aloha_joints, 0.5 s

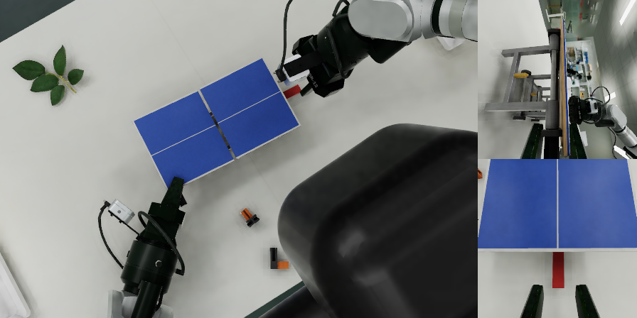R joints -54 -56 67 -69 68 -41 7, 357 -202 76, 5 52 -85, 99 -10 0, 30. L joints -24 26 -38 -43 -5 -58 -18, 317 106 85, 63 -78 -8, -1 -11 99, 23. Camera 156 80 1167, 13 -9 -99, -56 -83 0
[-0.414, 0.449, -0.668, -0.755, -0.081, -1.011, -0.308, 0.27, -0.947, -0.985, 1.168, -1.211, 1.193, -0.710, 0.125, 0.35]

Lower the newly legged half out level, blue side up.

[-0.453, 0.409, -0.668, -0.636, -0.072, -1.094, -0.313, 0.00, -0.947, -0.985, 1.168, -1.211, 1.193, -0.711, 0.125, 0.35]
